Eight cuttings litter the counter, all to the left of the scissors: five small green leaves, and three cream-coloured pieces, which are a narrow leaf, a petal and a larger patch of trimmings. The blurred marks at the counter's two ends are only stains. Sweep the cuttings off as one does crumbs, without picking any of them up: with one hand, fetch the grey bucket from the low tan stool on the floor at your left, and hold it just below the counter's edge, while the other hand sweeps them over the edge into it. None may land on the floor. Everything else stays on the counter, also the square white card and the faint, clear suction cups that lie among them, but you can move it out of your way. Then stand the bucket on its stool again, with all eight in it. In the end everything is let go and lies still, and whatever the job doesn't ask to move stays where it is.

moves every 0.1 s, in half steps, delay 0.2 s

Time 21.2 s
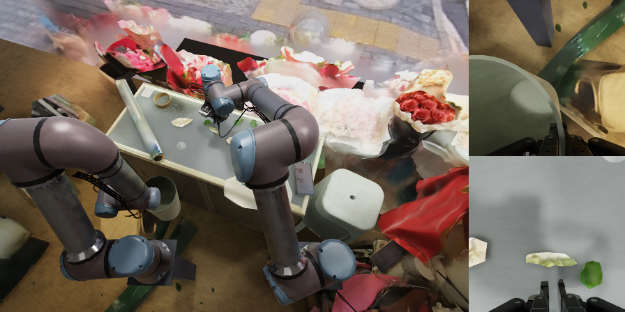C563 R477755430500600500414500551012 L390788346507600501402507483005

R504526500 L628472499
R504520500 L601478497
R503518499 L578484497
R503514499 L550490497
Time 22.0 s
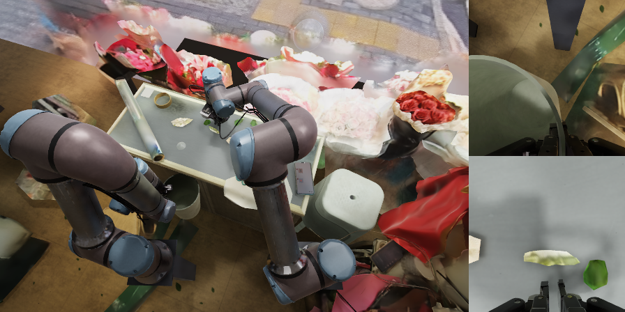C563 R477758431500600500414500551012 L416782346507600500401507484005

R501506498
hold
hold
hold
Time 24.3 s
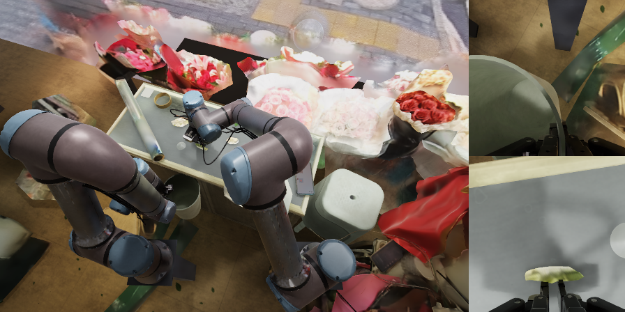C563 R460760401500600500412500548012 L416782346507600501401507484005

R436496379502492501500
R436496379502490501500
R442496385500490500500
R447496393500490500500
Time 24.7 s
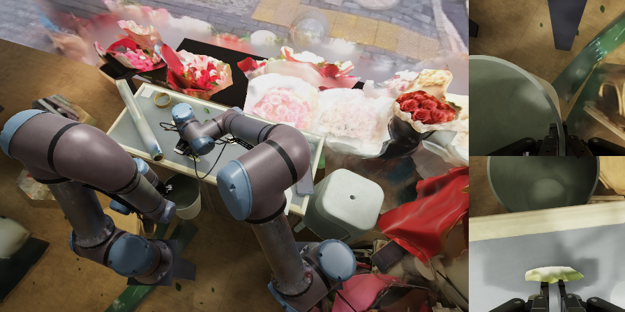C563 R452760387500600500411500545012 L416782346507600501401507484005

R454496401500494500500
R458496409
R466496424
R473496440
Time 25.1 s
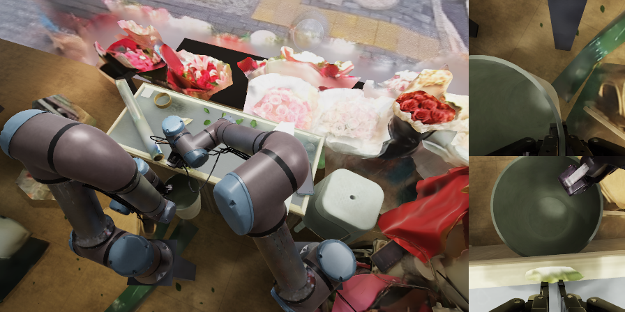C563 R445760372500600500409500542012 L416782346507600501401507484005

R483486462
R491476481
R500456507
R511440529
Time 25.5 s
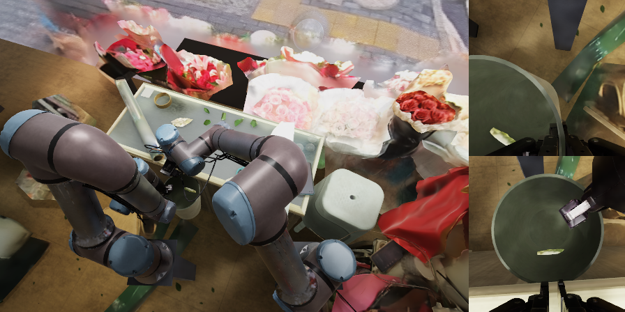C563 R442759365500600500409500541012 L416782346507600501401507484005

R526444575502504501500
R540454614502506501500
R555468652502510501500
R566480680500510500500
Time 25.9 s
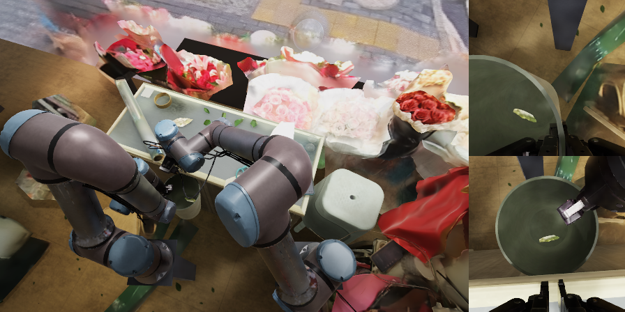C563 R443755369500600500409500542012 L416782346507600501401507484005

R574492698500512500500
R578496708500512500500
R581498714500512500500
R582500717500512500500
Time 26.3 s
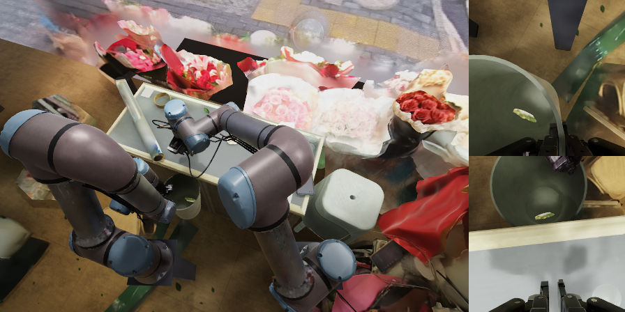C563 R451751392500600500411500546012 L416782346507600501401507484005

R581500714500512500500
R580500711500512500500
R574504694500512500500
R569508679500510500500
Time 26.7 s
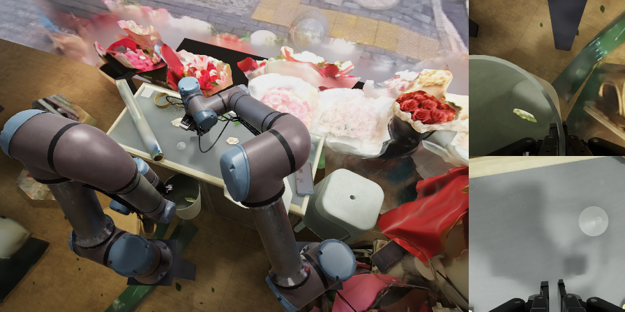C563 R459751415500600500413500550012 L416782346507600501401507484005

R554526641500508500500
R543542609
R529546570
R519546543
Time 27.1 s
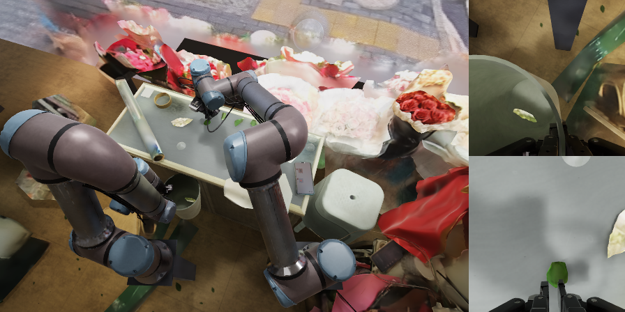C563 R467753437500600500416500554012 L416782346507600501401507484005

R509532524
R505520515
R502512508
R502506504
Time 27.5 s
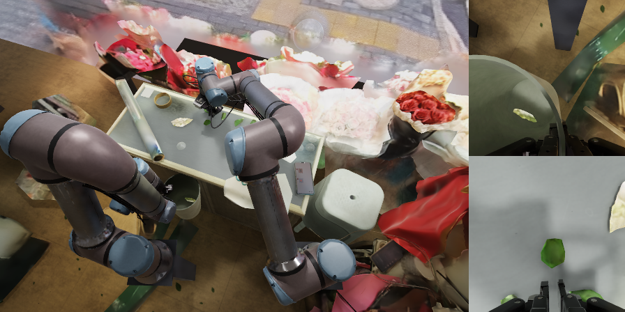C563 R470758443500600500416500555012 L416782346507600501401507484005

hold
hold
hold
hold
